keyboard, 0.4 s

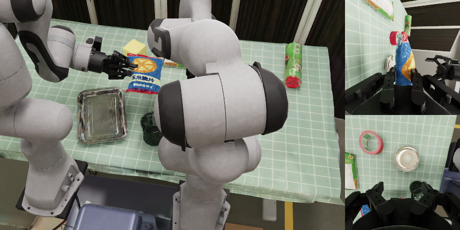R 58 911 797, 0 100 -2, -8 -2 -100, 85. L -144 970 883, 96 26 -8, 26 -96 -2, 29. Camera 1155, 0 82 58, 100 0 0

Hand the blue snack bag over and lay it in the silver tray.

R> d3 f81 s14 e2 L> a70 f40 s32 q3 j10
